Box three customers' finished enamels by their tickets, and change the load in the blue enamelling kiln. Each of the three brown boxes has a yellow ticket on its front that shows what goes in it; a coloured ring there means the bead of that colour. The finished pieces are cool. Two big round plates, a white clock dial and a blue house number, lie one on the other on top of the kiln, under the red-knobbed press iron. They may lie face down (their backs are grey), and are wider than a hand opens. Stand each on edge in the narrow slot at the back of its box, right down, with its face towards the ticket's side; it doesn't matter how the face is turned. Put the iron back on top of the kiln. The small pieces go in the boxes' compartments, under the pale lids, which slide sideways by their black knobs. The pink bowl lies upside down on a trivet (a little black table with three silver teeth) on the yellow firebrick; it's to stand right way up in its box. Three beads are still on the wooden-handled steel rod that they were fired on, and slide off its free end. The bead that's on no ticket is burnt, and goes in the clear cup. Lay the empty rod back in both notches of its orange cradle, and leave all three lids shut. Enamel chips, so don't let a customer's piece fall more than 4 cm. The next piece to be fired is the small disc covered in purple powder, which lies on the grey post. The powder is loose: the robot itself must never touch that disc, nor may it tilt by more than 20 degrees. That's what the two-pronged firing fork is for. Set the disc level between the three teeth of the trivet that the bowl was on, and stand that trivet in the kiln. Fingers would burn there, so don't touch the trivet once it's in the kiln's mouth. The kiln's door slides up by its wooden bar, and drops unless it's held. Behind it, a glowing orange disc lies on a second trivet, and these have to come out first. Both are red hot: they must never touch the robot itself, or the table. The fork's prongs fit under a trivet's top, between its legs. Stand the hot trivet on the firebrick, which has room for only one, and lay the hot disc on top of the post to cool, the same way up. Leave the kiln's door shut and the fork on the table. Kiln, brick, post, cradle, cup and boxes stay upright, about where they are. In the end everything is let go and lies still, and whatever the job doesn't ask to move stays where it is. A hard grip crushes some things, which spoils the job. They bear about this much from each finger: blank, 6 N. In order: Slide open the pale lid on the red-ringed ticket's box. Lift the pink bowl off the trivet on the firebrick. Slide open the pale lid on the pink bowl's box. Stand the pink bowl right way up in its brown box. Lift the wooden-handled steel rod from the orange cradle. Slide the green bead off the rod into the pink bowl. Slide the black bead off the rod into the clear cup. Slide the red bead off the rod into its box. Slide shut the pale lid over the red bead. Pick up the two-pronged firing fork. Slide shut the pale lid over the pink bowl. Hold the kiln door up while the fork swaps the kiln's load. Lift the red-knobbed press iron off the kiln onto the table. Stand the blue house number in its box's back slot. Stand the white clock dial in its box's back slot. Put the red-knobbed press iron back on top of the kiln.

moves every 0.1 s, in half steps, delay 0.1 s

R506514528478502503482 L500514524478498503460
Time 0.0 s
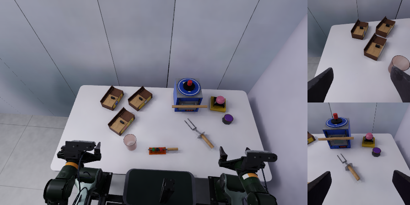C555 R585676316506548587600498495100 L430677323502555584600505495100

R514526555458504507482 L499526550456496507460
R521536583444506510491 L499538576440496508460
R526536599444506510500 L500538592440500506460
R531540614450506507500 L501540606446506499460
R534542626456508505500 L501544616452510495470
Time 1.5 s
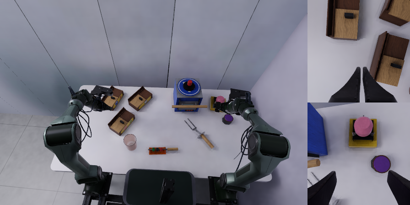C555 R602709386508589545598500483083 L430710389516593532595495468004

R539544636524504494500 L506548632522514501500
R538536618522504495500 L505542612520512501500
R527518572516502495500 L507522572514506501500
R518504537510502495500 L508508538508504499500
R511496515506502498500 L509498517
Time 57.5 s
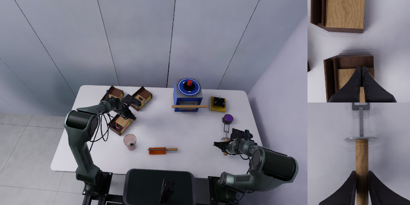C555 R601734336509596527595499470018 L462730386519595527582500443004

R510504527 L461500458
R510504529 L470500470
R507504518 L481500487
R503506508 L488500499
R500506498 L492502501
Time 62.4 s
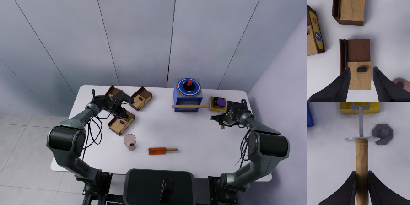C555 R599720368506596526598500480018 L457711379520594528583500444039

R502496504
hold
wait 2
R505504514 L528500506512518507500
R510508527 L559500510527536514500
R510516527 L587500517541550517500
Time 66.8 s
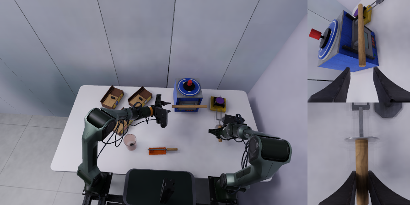C555 R596732354506596527598499479018 L525711390576545546500571429039

R511498549 L543522519
R514496557 L547524517
R513496553 L535520510
R513498551 L522514505
R513496545 L512508501
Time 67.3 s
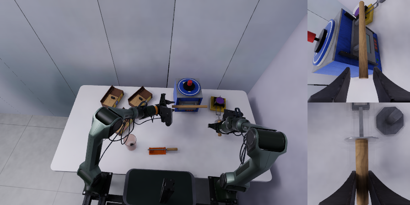C555 R597732364506596528598499481018 L531715394577544546501571430039

R513496539 L508504497
R512496533 L506502496
R512496531 L506502496
R511496521 L506502496498502502460
R509496511 L504502496498502502460
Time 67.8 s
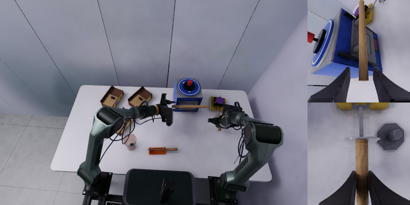C555 R599732371506596527598499481018 L532715395577545546501571430032

R506496504 L504504494498502502475
R506496500 L502498498500502500486
R506496502 L502498498500502500486
R506496502 L502498498500502500486
R504490502
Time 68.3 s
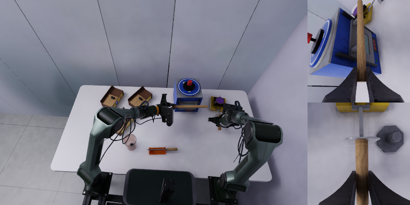C555 R599732372506596527598499481018 L532716395576546546500570429015

R502486500
R500480500 L500478498
R500474502 L500456498
R481470489 L500438498
R462472472502502500490 L500428496
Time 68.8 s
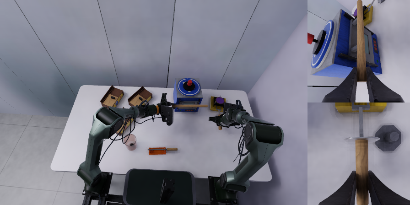C555 R600730372506596526598499480018 L532713395576546545500570429015

R435482448502504502490 L500426496
R418490433502504502490 L500426496
R411494427502504500490 L500436496
R410492432506504500490 L500444496
R414496439506504500490 L502462498
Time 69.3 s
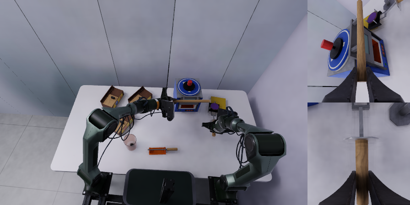C555 R586728359507597523597499477018 L532701395576546545500570428015

R418500443506506502490 L502476498
R444512463506504502490 L502484498
R465520478506502502490 L502488498
R484524493 L502488498
R490528497 L502488498
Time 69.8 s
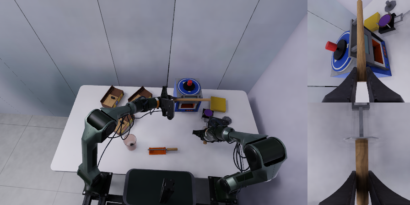C555 R574730350508597525596499473018 L532699395576546545500570428015

R492528499 L502488498
R494528500 L502490498
R494524500 L502492498
R496520498500498502490 L502494498
R496520498 L502496498
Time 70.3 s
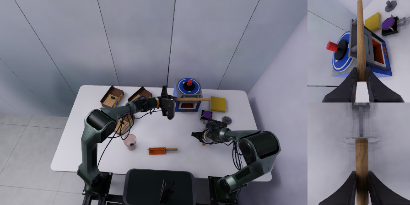C555 R574735350508596526596499473018 L532698395576546545500570429015

R496524496 L500496498
R498518494 L500496498
R497512492 L500496498
R499506492 L500496498
R499506492
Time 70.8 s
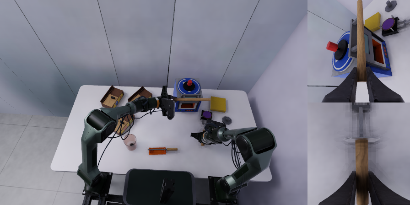C555 R573738350507596527596500473018 L532698395576546545500570429015

R495506480
R490504467
R489504461
R487498461
R487498453
